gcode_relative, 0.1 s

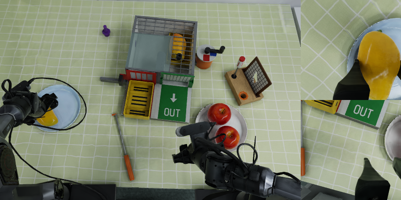R 149 -119 116, 41 12 -91, 28 -96 0, 43. L 272 396 44, 23 22 -95, 69 -72 0, 62. Camera -6 0 850, 38 2 -92, 4 -100 0

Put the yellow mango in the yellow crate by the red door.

T1 G91 G1 X0.0 Y0.0 Z0.0 A0.0 B0.0 C0.0 S42.3
T2 G91 G1 X1.1 Y-1.9 Z13.9 A0.0 B0.1 C-0.4 S51.6
